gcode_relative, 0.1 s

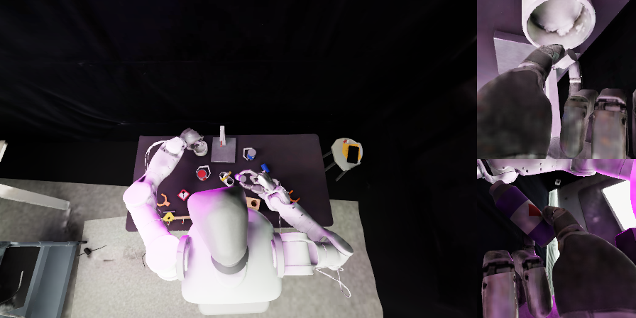R 331 -54 264, 13 99 -9, -91 8 -42, 28, tips -42 -78 194, -40 -121 199, -24 -81 96, -2 -80 90, 17 -88 80. L 612 189 90, 20 -16 -97, 88 -41 25, 13, tips -39 84 185, -39 113 190, -24 86 93, -4 87 86, 15 92 76. Camera 41 -14 1267, 36 -2 -93, -3 -100 2

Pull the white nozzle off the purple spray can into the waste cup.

T1 G91 G1 X0.0 Y0.0 Z0.0 A0.0 B0.0 C0.0 S0.0
T2 G91 G1 X0.9 Y0.9 Z-7.0 A0.0 B0.0 C0.0 S0.0
